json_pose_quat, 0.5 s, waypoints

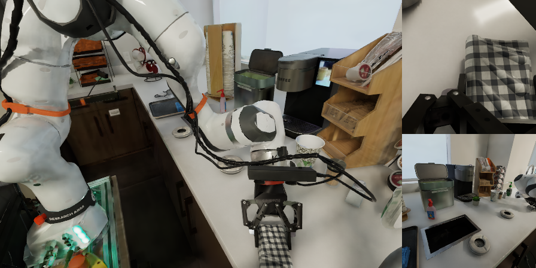R 431 -360 23, -38 -59 -71, -84 54 0, 67. Camera 202 -547 484, 34 80 -49, 90 -43 -9
{"arm": {"position": [0.431, -0.360, 0.023], "rotation": [0.333, 0.445, -0.812, 0.180], "gripper": 0.067}}

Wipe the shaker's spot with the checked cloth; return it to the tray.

{"arm": {"position": [0.396, -0.329, 0.014], "rotation": [0.329, 0.451, -0.809, 0.181], "gripper": 0.027}}
